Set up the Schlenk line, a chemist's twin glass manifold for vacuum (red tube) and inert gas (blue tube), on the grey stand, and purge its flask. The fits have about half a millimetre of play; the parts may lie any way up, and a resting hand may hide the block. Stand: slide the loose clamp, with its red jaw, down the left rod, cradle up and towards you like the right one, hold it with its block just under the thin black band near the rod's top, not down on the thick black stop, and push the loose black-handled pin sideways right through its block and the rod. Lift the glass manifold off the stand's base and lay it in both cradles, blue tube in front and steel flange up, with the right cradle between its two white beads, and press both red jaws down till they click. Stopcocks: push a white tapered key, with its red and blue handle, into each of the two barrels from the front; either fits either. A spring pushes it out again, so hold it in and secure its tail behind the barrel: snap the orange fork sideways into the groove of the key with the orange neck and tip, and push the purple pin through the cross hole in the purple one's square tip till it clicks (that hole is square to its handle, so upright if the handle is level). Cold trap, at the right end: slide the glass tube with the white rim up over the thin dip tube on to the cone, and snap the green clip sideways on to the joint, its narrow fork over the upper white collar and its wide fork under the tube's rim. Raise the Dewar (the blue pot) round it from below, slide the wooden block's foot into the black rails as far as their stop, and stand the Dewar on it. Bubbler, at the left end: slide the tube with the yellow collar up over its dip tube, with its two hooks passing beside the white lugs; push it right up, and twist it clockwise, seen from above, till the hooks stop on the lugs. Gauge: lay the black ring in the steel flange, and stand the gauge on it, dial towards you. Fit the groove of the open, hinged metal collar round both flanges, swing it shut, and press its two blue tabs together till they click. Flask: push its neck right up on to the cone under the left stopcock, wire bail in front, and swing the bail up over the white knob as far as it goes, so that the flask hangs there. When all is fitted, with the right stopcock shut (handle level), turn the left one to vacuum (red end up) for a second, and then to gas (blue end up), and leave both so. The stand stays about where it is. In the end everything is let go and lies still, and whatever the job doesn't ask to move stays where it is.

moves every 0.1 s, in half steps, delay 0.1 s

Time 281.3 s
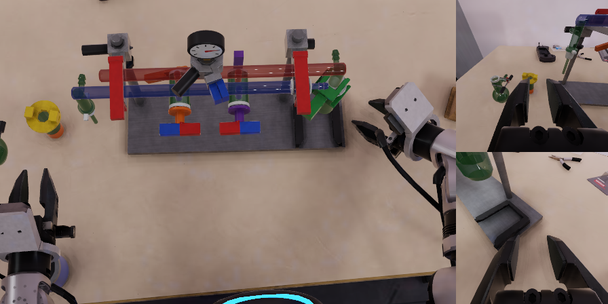C573 R551723332437553556566501575039e573689262 L438692301492515599600500508024e448704218

R522494506502506498500
R520494506502506498500
R519492508502508496500
R513494507502506498500
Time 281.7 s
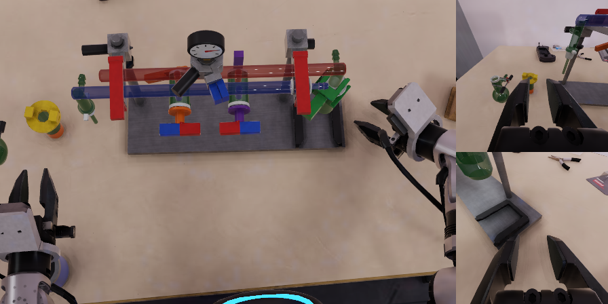C573 R553723332438554557567500574039e573688262 L438692301492515599600500508024e448704218

R508496503
R506500500
hold
hold
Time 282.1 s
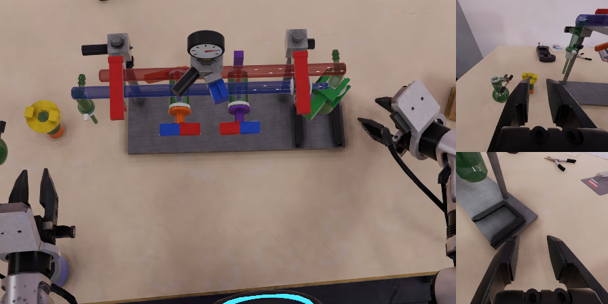C573 R553722332438553558568500573039e573688262 L438692301492515599600500508024e448704218

hold
hold
L503518486500492502540
L506536474500486504540
L506556448501468510535
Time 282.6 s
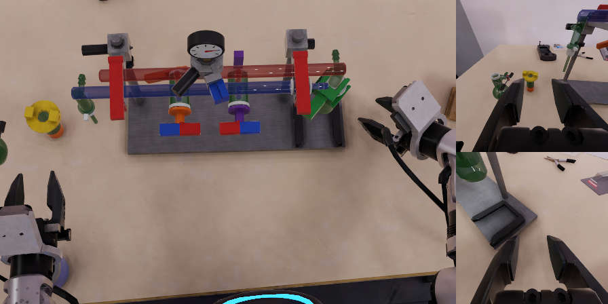C573 R554722332439553558568500573039e573688262 L438696298488517598599500512058e452704214

L503564432503456514516
L498548424505448514506
L494524429509448515500
L491512433509448507500
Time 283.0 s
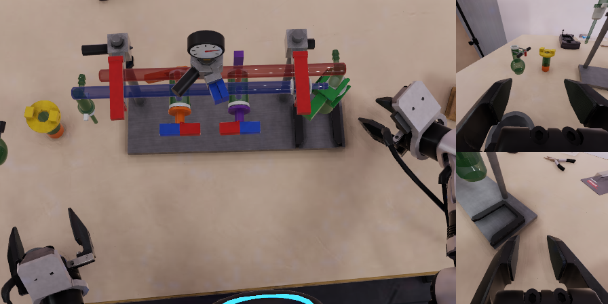C573 R554722332439554558568500573039e573688262 L437707285457516589590505543073e466705202

Re500500500 L497504462508468503500e532488476
Re500500500 L503498486504488500500e493490487
L500506476504478496500
Re500500500 L500512474503478492500e517492489
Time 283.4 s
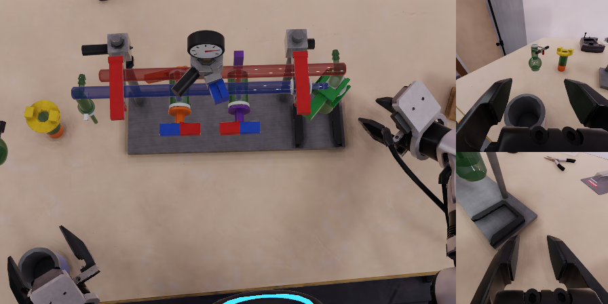C573 R554722332439554558568500573039e573688262 L435708279442512580581506558073e472703198

Re500500502 L503506484502488496500e501492490
L503512482500486496500
Re500500502 L503516482501486492500e507494493
Re500500502 L505510488500492494500e496496494
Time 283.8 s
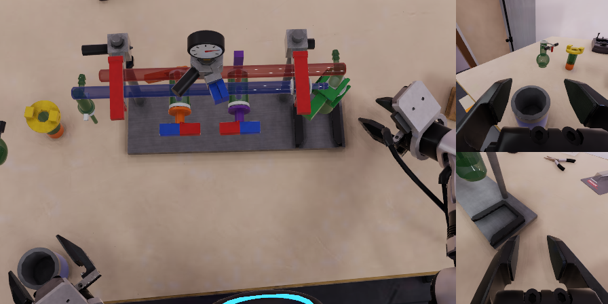C573 R554722332439554558568500573039e573688262 L435711275433514573574503567073e473702197

L503514482502486494500
L504520478501482490500
Re500500500 L505516484501488492500e508498497
L505508492500494498500
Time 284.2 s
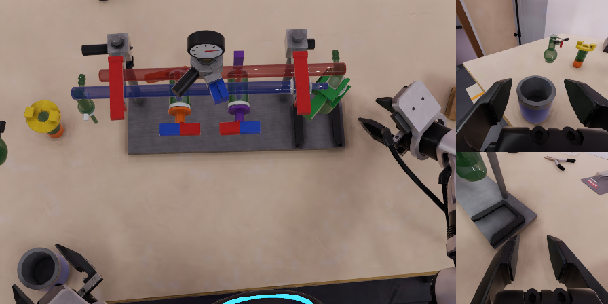C573 R554722332439554558568500573039e573688262 L434712273428515568569500572073e475702197

L506506494
L506506496
L506500498
L504502498
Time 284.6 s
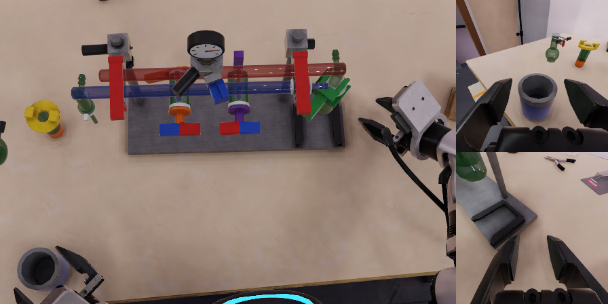C573 R554722332439554558568500573039e573688262 L435713272427515567568500574073e475701197

L504500498
L504500498
hold
hold
hold
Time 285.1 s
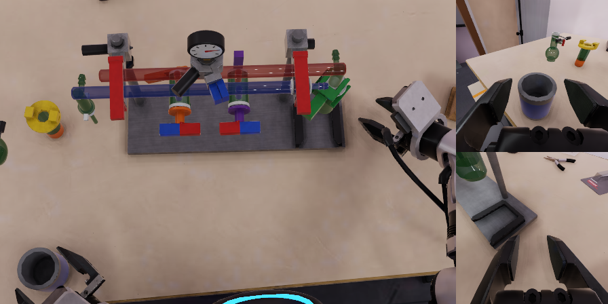C573 R554722332439554558568500573039e573688262 L435713272427516567568500574073e475701197

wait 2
L496518504
L494532506
L492538505
L494524502
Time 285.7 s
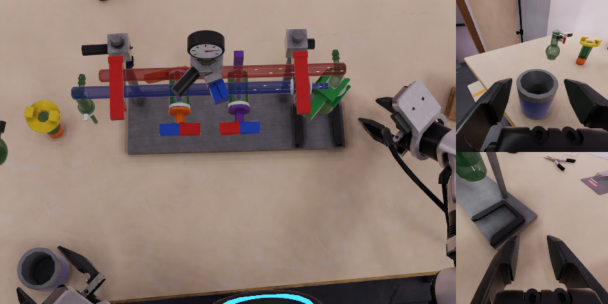C573 R554722332439554558568500573039e573688262 L435716272427516566567500574073e475702197

Re500500500 L496510500e490500499
L496512502
L496518504
L496522504
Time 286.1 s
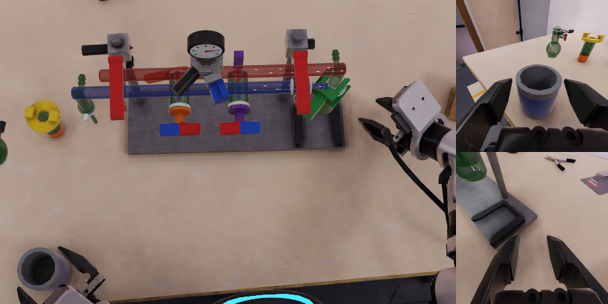C573 R554722332439554558568500573039e573688262 L434719273427515567568501574073e474702198

L496520504
L496514504
L496516504
L496516504
